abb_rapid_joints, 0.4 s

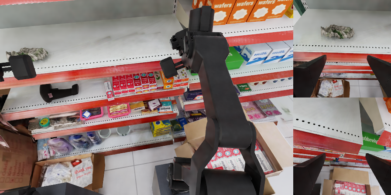R joints -14 73 70 -42 2 -25, 347 -323 240, 67 -20 -71, 6 -95 32, 86. L joints 1 69 74 -43 1 0, 353 231 290, 78 0 -63, 0 -100 1, 86. Camera -57 -113 619, 58 -9 -81, -17 -99 -1
T_ROB_R: MoveAbsJ [-14.2,73.3,70.1,-42.5,1.6,-25.4], vmax, fine, tool0;
T_ROB_R: g_MoveTo 85.5;
T_ROB_L: MoveAbsJ [0.7,69.5,74.0,-43.3,0.8,-0.2], vmax, fine, tool0;
T_ROB_L: g_MoveTo 85.8;

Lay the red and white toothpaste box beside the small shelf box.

T_ROB_R: MoveAbsJ [-25.3,77.0,65.7,-40.5,3.5,-47.1], vmax, fine, tool0;
T_ROB_L: g_MoveTo 86.0;
